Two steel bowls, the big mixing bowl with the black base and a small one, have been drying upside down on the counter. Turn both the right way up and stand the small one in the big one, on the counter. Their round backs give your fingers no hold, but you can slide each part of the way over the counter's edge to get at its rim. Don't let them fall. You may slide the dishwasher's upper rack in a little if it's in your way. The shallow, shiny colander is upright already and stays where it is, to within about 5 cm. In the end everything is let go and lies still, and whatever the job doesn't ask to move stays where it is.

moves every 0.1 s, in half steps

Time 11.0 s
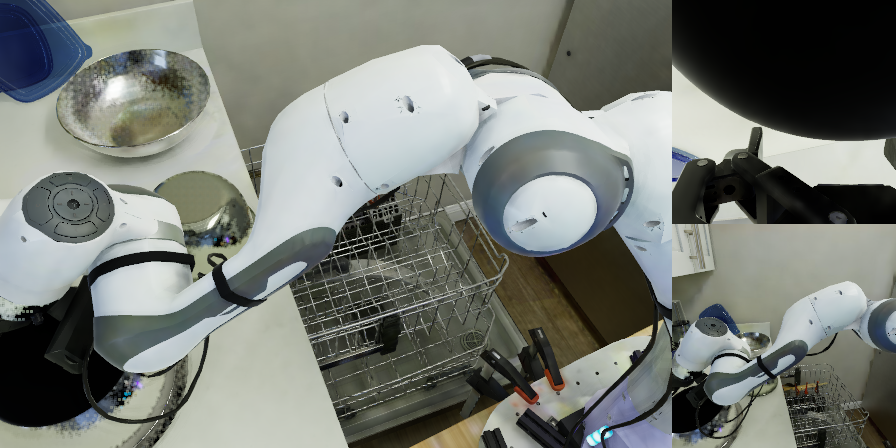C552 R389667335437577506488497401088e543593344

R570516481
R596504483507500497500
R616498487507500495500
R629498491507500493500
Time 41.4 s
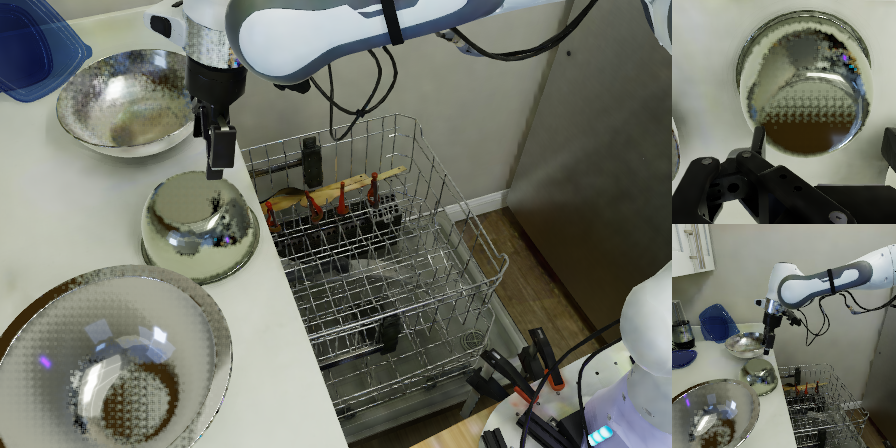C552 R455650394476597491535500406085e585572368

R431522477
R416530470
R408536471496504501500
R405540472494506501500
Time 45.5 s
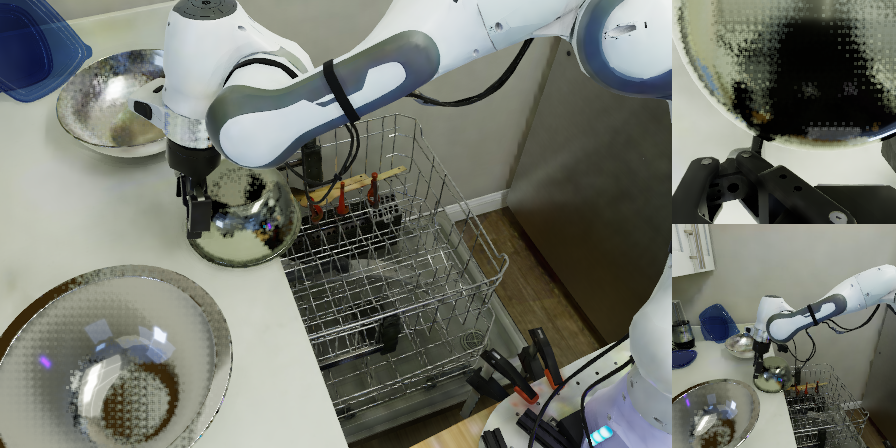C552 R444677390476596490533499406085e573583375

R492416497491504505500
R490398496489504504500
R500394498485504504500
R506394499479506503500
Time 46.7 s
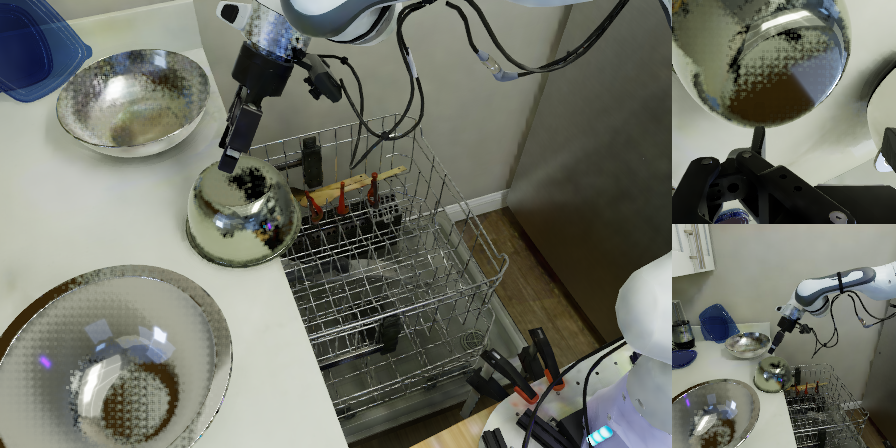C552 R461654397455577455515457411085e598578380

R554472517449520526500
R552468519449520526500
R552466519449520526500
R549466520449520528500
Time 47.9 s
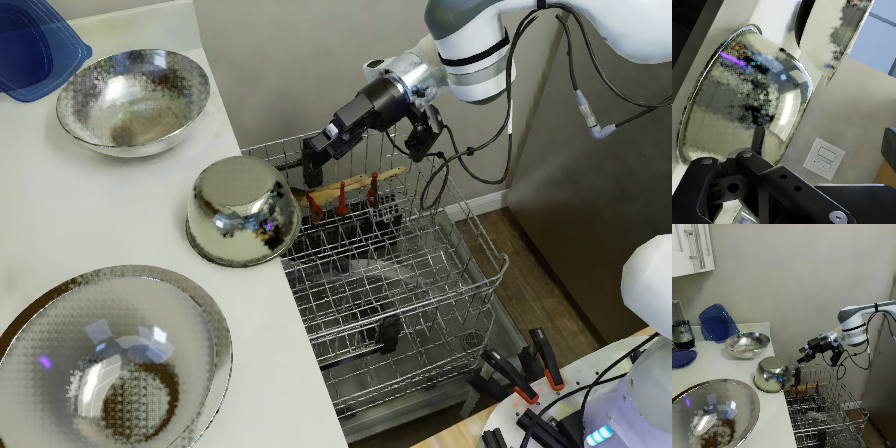C552 R490661406422518440510409460085e637601393

R540520531450522532500
R540524531450522532500
R532528530450522532500
R524530528450522532500
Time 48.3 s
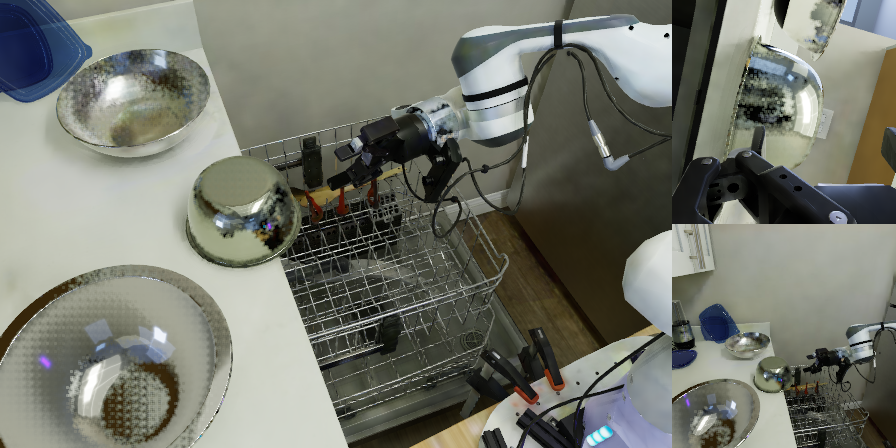C552 R498671409414496448515403482085e646616395

R503530521454522531500
R487526516459518530500
R475518514467516527500
R475500516478512523500e492572511
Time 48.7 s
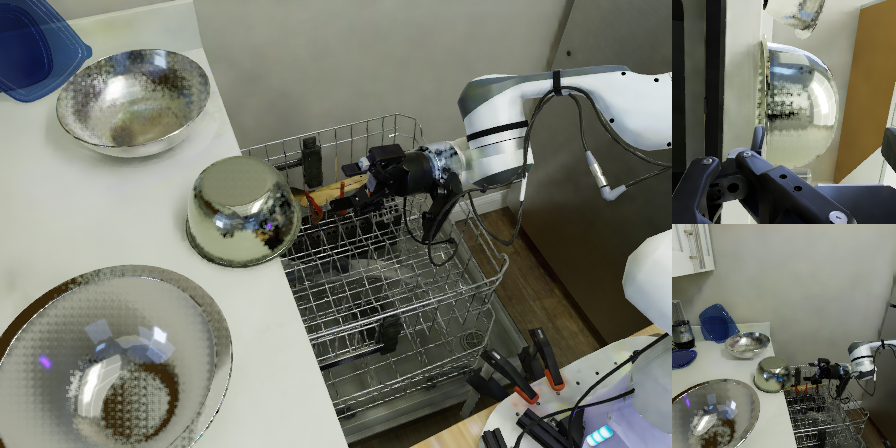C552 R498680408411479459523403501085e651631396

R474494520485510520500e484550514
R474494520488506514500
R475496518492504513500
R475496518492502513500
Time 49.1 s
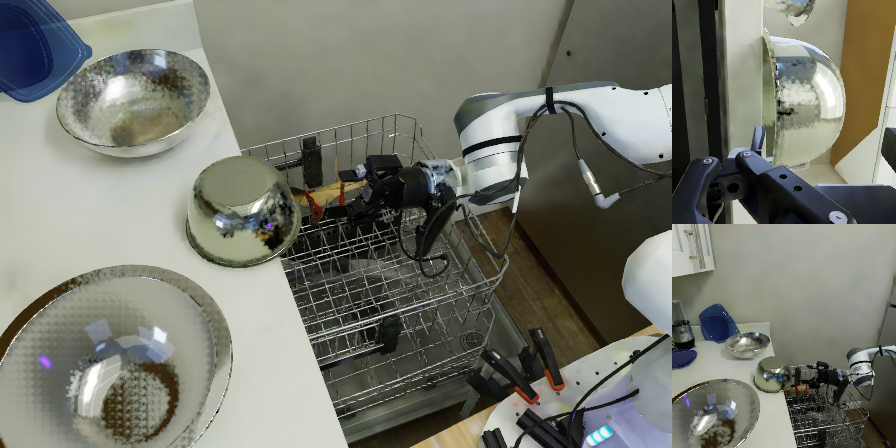C552 R497682408410474465526404507085e650636396

R475496518492502513500e469520517
R477496518491504515500e467518519
R477494517493502515500
R479490515493502515500
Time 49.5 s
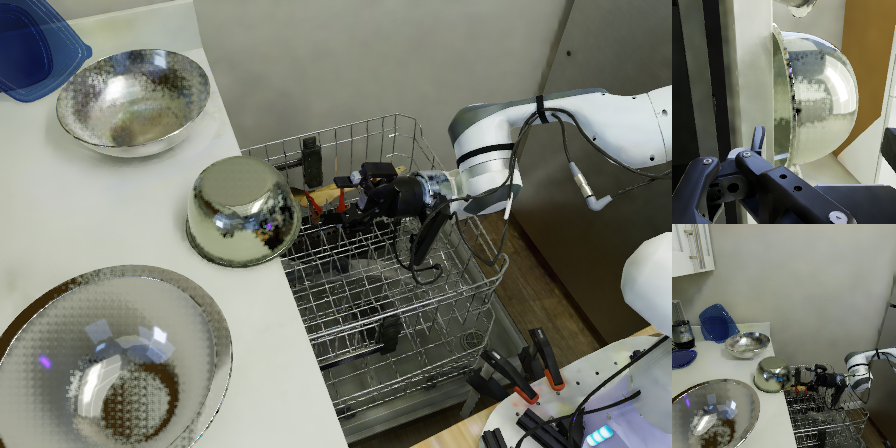C552 R495686408409472469526404510085e647637398

R483482517495500515500
R487476518497500516500e478512511
R489474518499498516500e480510509
R491474519500498514500
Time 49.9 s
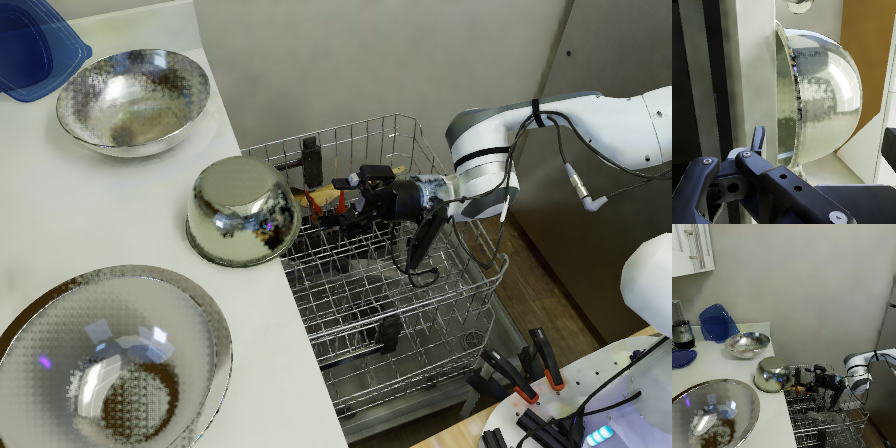C552 R494687408409470470528405512085e646637398

R491474517500498512500
R491474515500498512500
R492478513500498510500
R492484509501498508500
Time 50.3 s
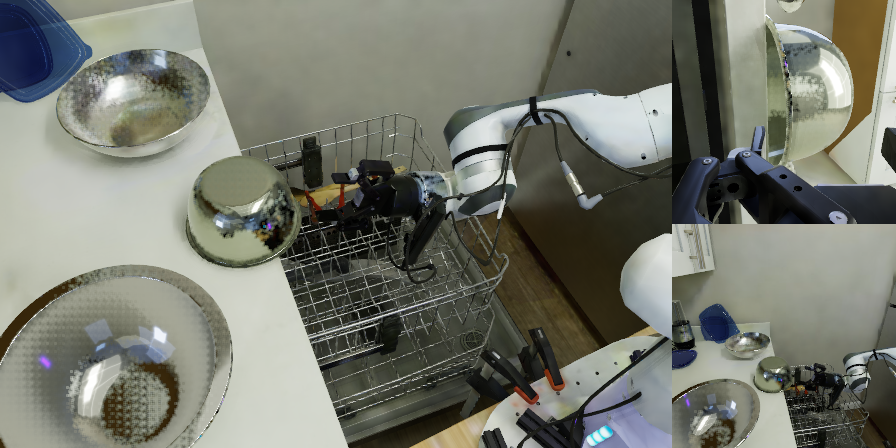C552 R493684409411467469531406511085e645638399

R493490505
R498494502
hold
hold
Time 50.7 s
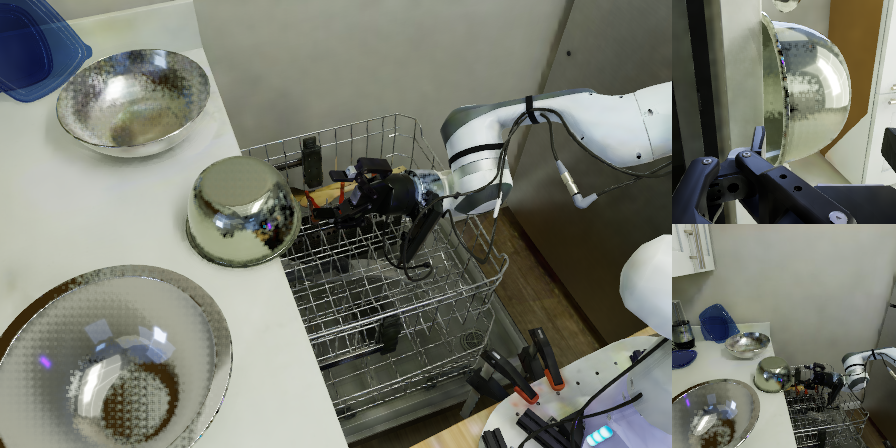C552 R492684410412465469533406512085e643638400

hold
hold
R504498501
R504498501
R504498501
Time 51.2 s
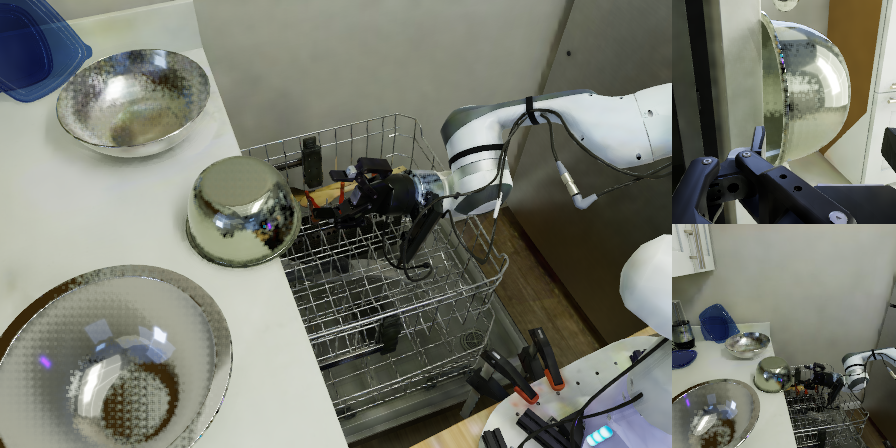C552 R493684410411465469533406512085e644639400

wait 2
R501498496
R499500494
R499500494
R501500496
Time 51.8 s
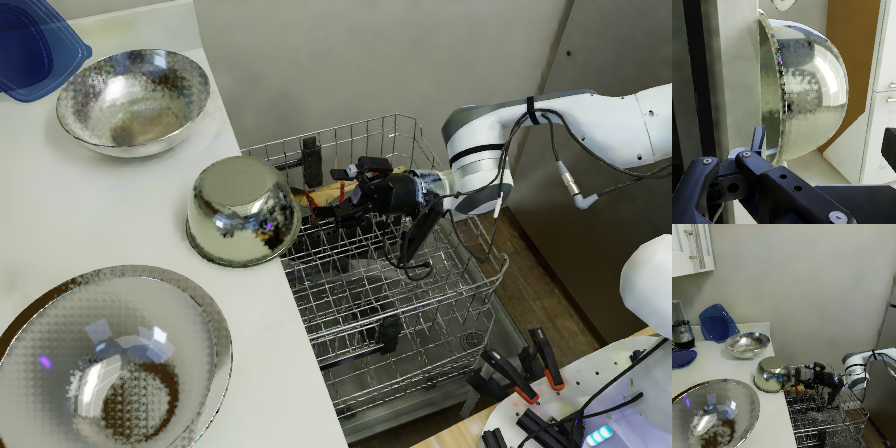C552 R493683410412465469533406512085e644639399

hold
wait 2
R479496491
R456490483
R437486477
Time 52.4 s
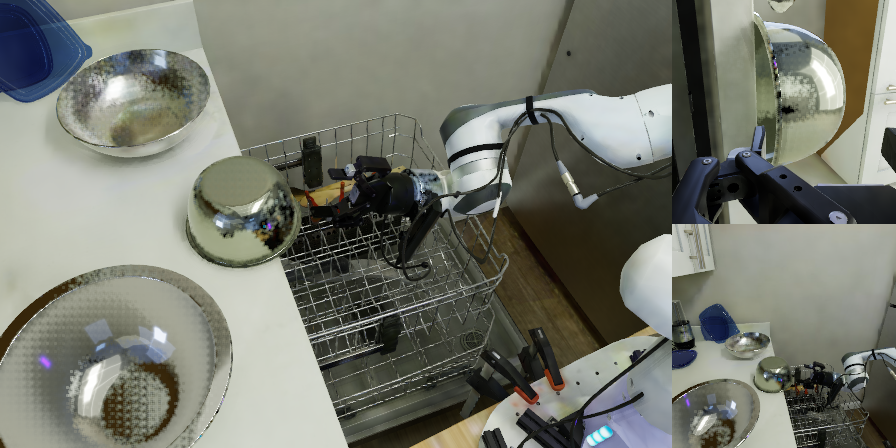C552 R491681409412464469534407512085e643639400

R421488475e437486526
R426492480501500496494e435478526
R437498488501502496494
R450502498501502494494
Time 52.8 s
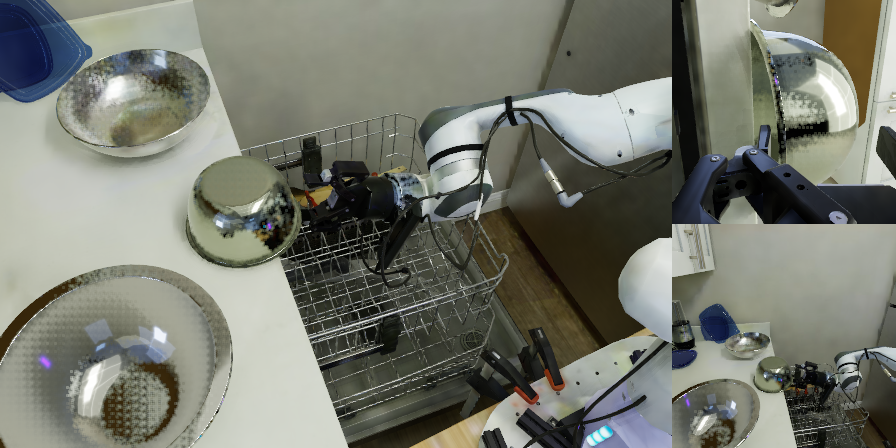C552 R482678404413463468535407512079e638639402

R461504506501502494500
R472494510501504494482e464456510
R480486513501504494483e470448509
R480464509501502492470
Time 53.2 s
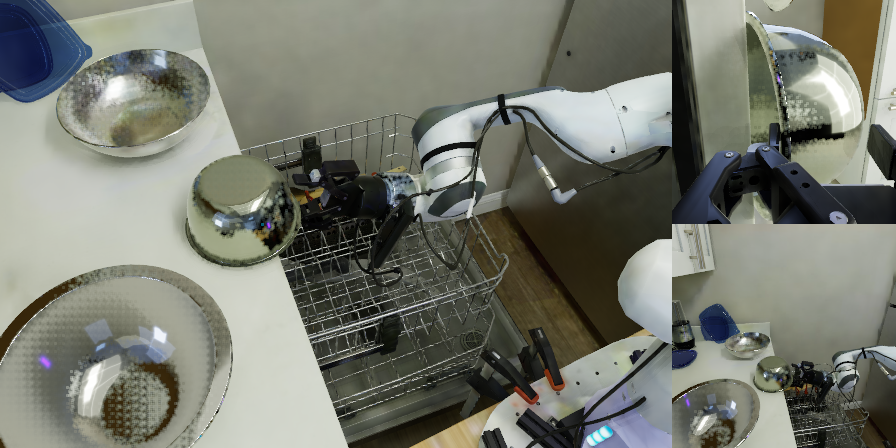C552 R480676404412462470536407513062e635638403

R479442503503500492480
R471424493503498492477
R466422486503498492487
R458428483502498490480
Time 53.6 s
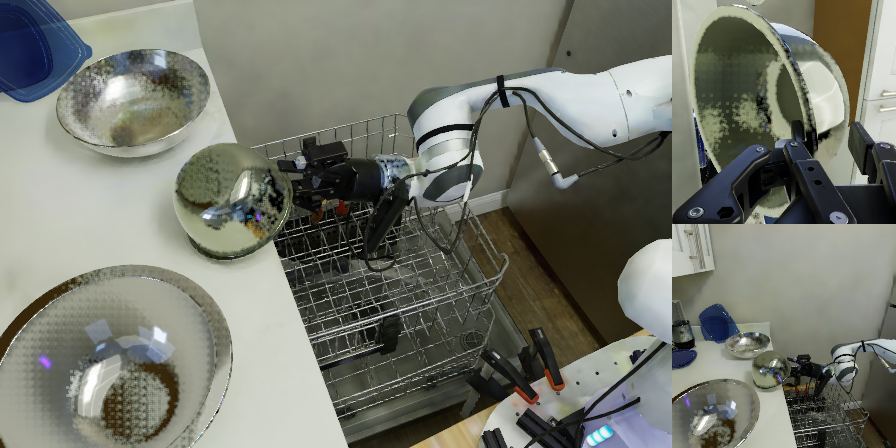C552 R476665404413461470537408511036e634632403

R455434480500498490489
R450444482500498490482
R448454481500498490489
R450468484500498490479
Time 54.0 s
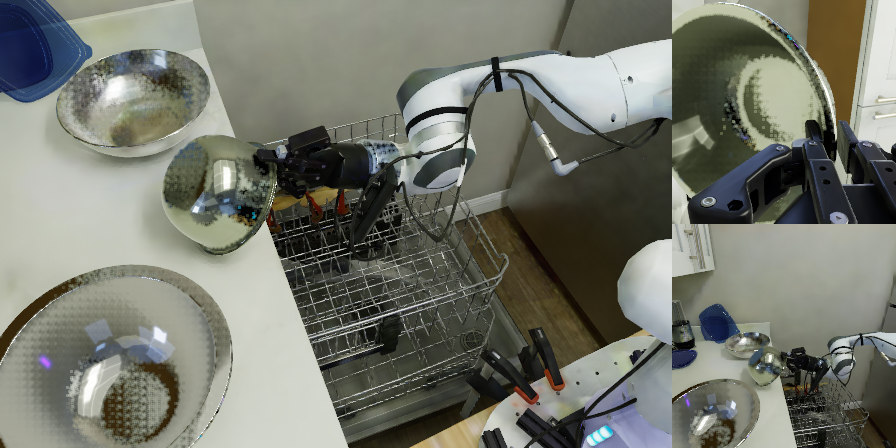C552 R471655402413462469536408511017e632628403

R453478488500500490487
R459470491499500492483
R462456496499500492487
R466434498499500494487
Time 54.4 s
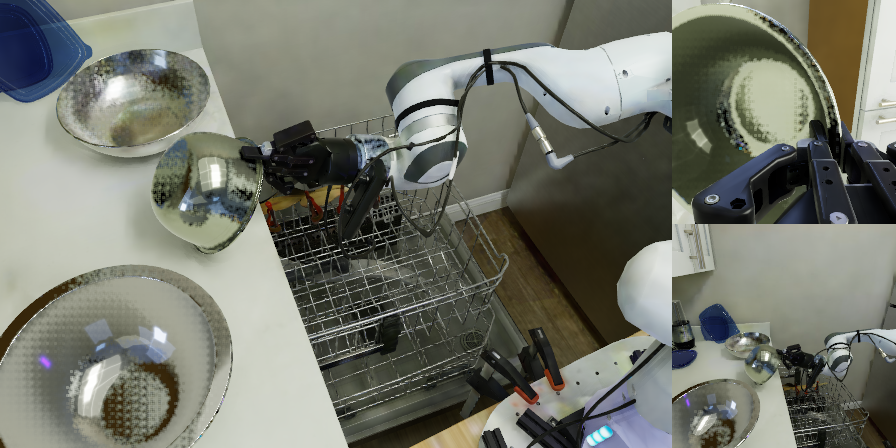C552 R466650400413463469535407512012e630626404

R468420499499500494487
R476440498499500494490
R483464495499498492490e481440493
R488488498499498492490e483450493
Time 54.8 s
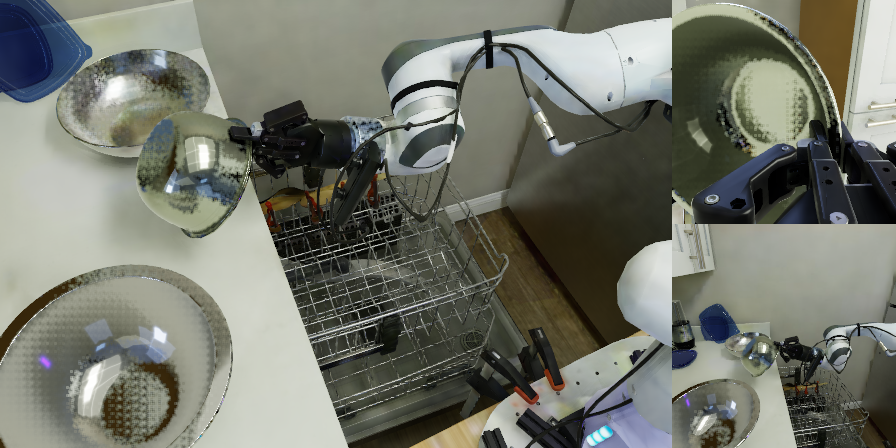C552 R464641399412463469536407510012e629622403

R490498500497500491490
R489498502497500493490
R489498502497500493490
R490498500
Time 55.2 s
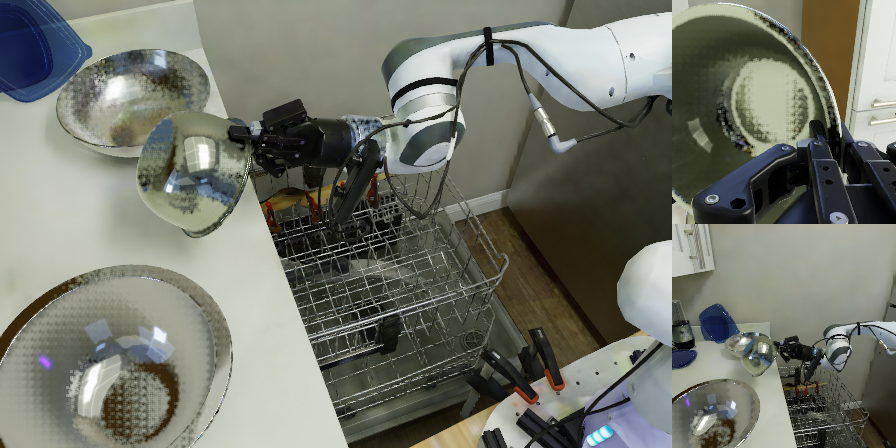C552 R464641400412464470534407511012e629620403

R492498499
R494500499
R496500501
R497498504
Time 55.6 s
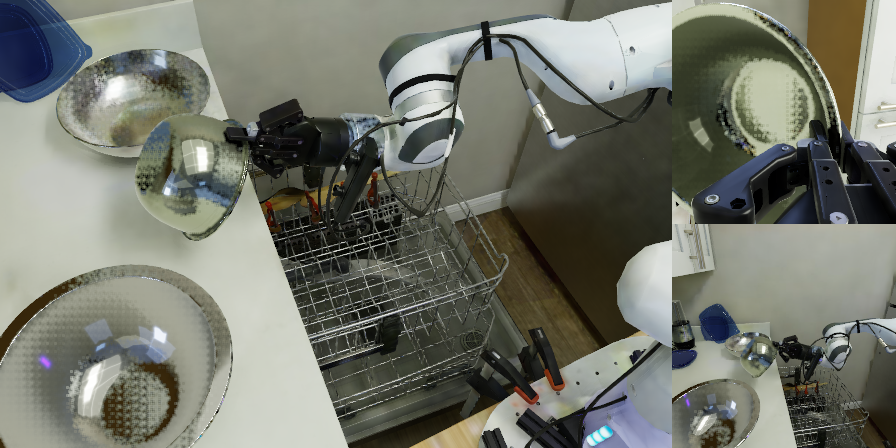C552 R463641399411467469532406511012e627617402

R499498506
R501498506
R501498506
R499498504
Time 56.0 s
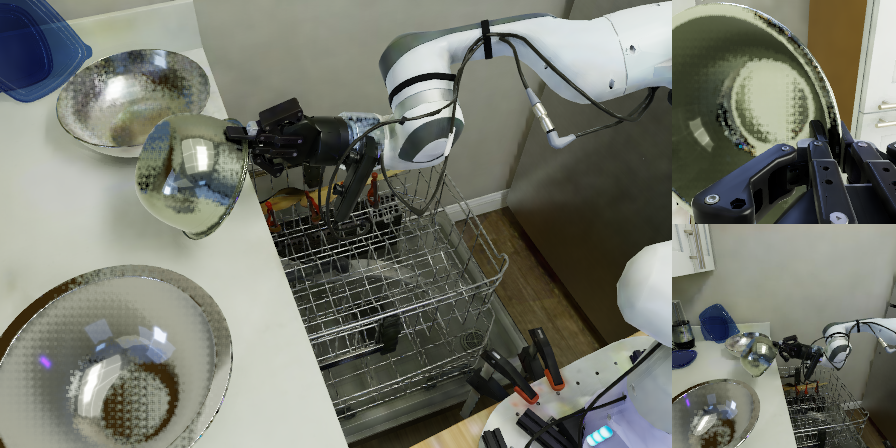C552 R463641399411467469531406510012e627617402

hold
hold
hold
hold
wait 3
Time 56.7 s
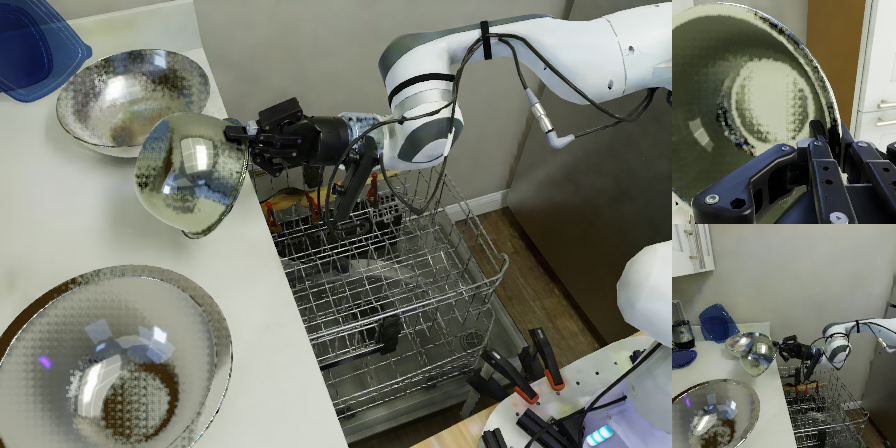C552 R463641399411466469532406511012e627617403

hold
hold
hold
hold
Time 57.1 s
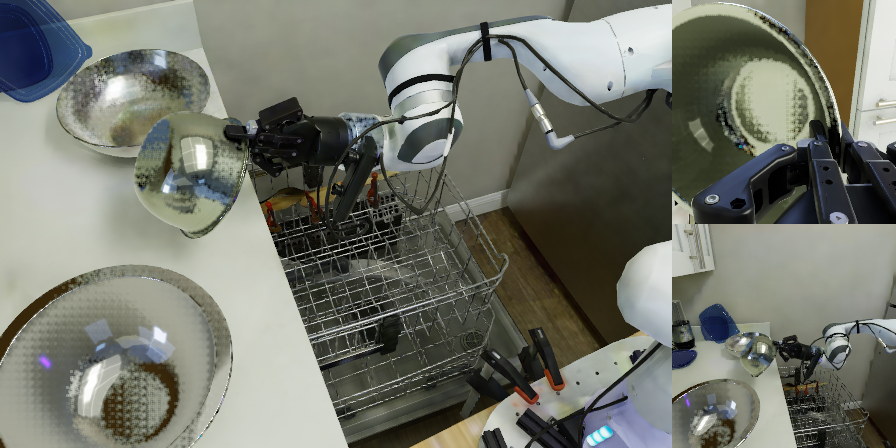C552 R463641400411466469532406512012e627618403

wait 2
R499488492512494500490
R498476486525488498490
R498464477537480496490
R495454469546476491490
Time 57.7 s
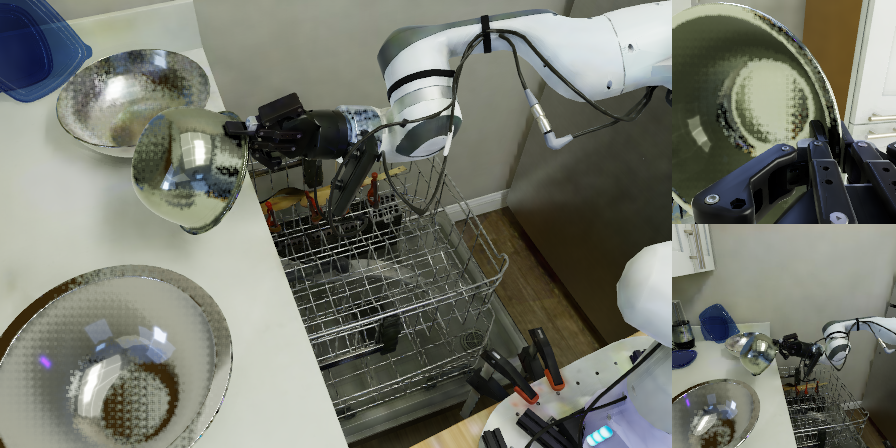C552 R463638399414466462535406504012e626615402

R491452458553472486490
R488454449556472483490
R487460443558472481490
R486464439558474481490
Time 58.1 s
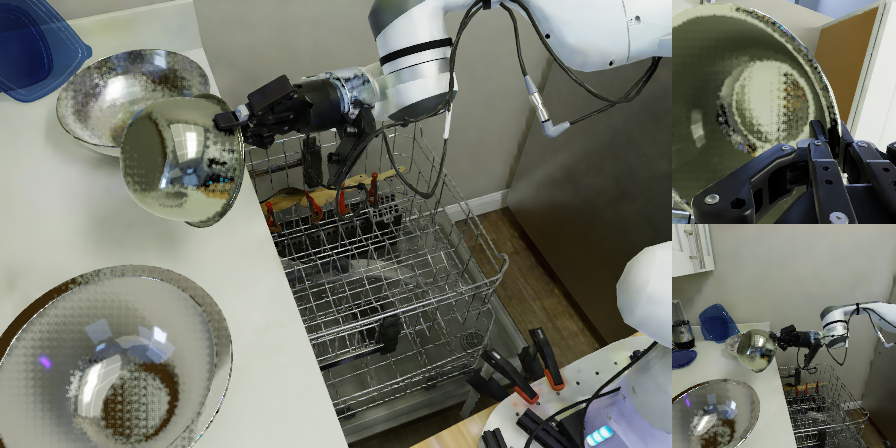C552 R462629392420479444534407486012e622604399

R486468437557476483490
R486472437557476483490
R486474435557478483490
R486476435557478485490
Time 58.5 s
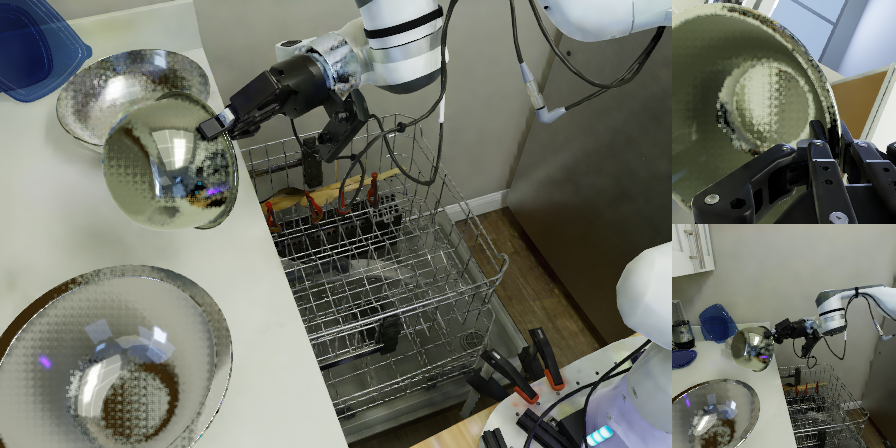C552 R460623380428497431535412467012e616591392

R487476433557480485490
R485478433559480485490
R485480431559480485490
R483482432559482487490
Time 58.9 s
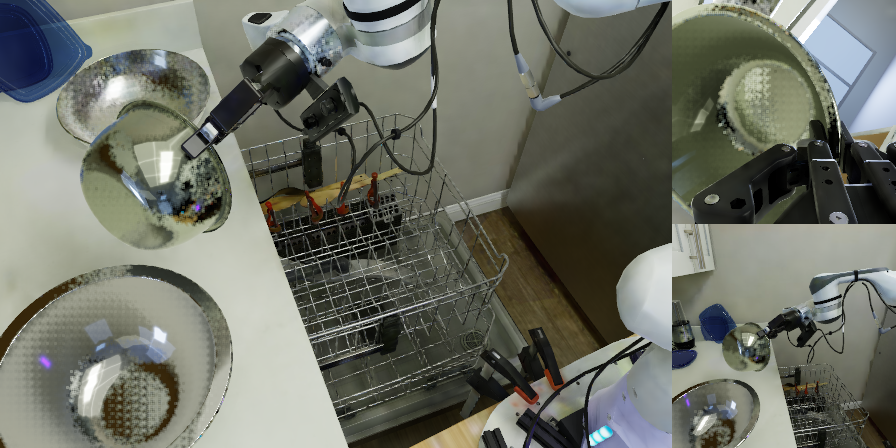C552 R458619367438518424538422450012e611581384

R483486432559482487490
R482492434560482490490
R482500436560484490490
R480504438560484490490
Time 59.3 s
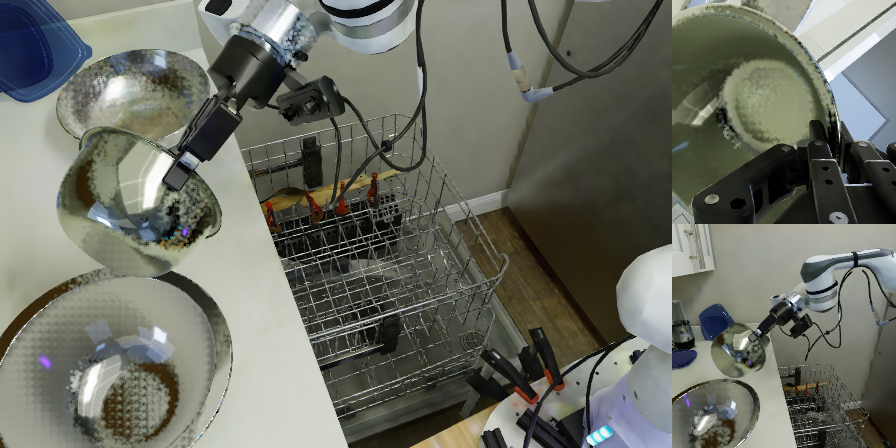C552 R456617353449539424544436437012e605572374

R479508440560484492490
R479510444560484492490
R478510448560484494490
R478510450560484494490
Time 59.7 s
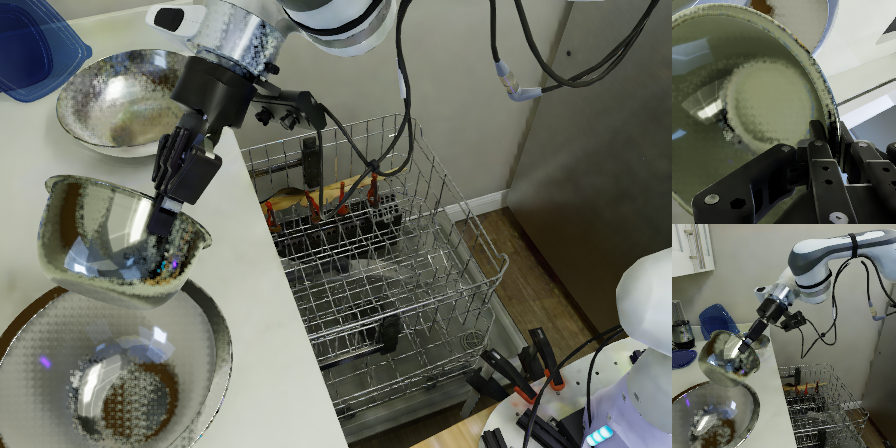C552 R455619339460560430551452429012e598566363

R477508454560486496490
R477506456560486496490
R478506460559484498490
R478506464559484498490
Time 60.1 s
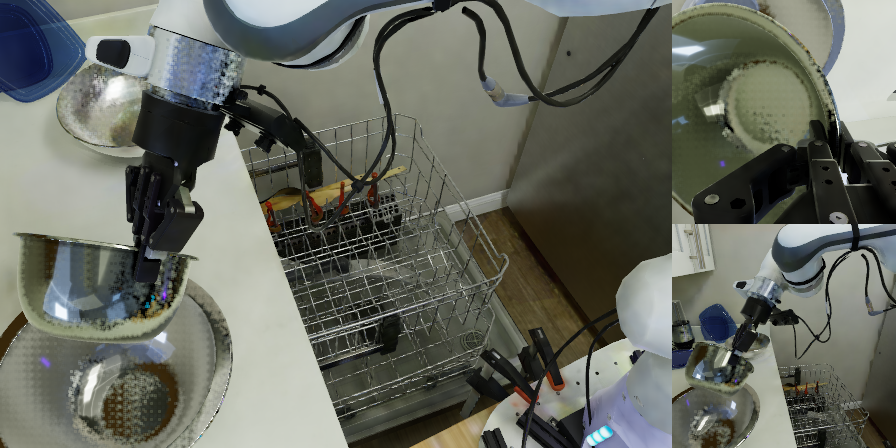C552 R454621327470577443560469426012e592562351

R476506472559484500490
R475504478561484500490
R476504484561484500490
R476502488559484501490
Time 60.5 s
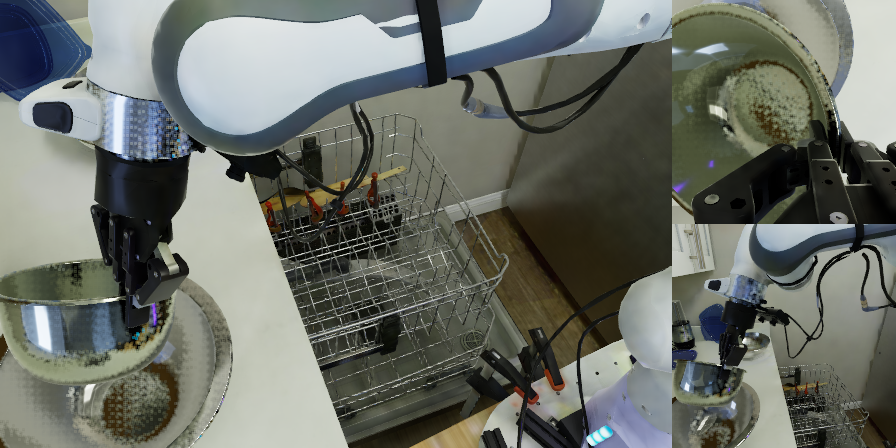C552 R452624318478591463569488429012e587560340

R479504492556484503490
R480510497552482502490
R481514503550482502490
R481518503548482502490
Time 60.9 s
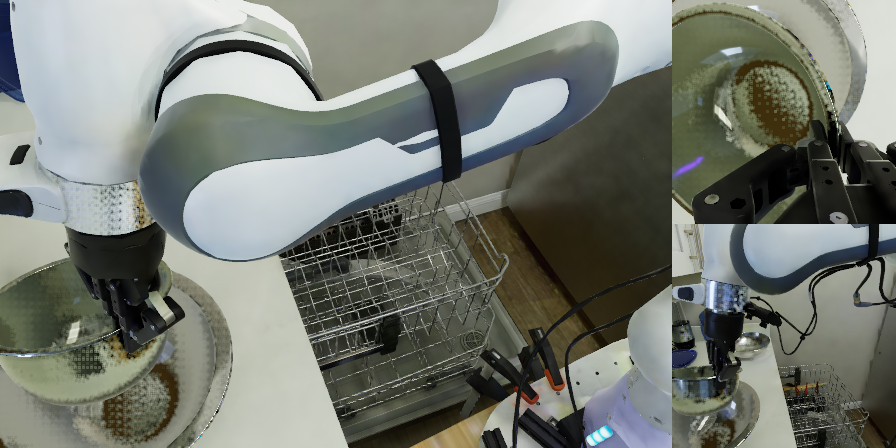C552 R453628315483598488577506437012e583561337

R481522505546480502490
R481522507542480501490
R478516511530486501490
R478512513522490504490
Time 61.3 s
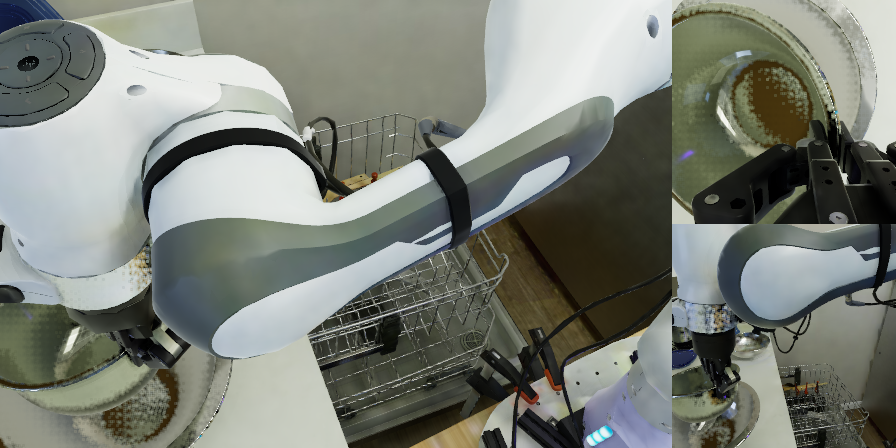C552 R453631314486599508583517447012e579562336

R477512517515492505490
R479512517515492505490
R481514515515492505490
R482516511517492505490
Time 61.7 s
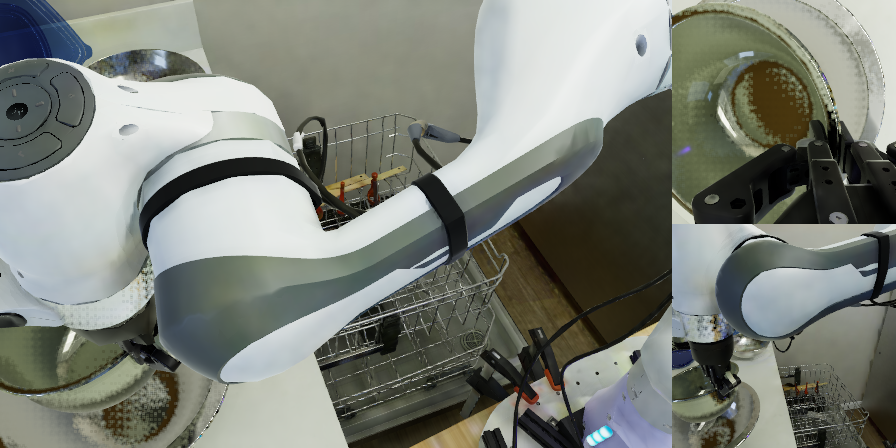C552 R453633315486598515586520452012e578563336

R482516509513492504490
R485514508510496504490
R485510508505498505490
R485506508503500505490
